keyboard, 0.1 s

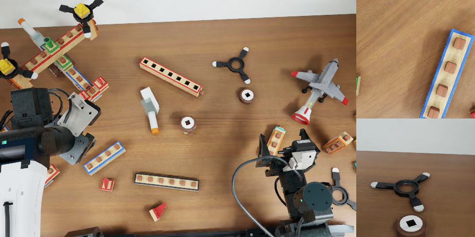R 253 706 226, -11 10 99, 99 0 11, 96. L -237 674 216, 8 92 38, 84 14 -53, 57. Camera 893, -1 93 36, 100 1 0

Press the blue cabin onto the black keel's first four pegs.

L> d1 f1 s2 k3 e3 l1
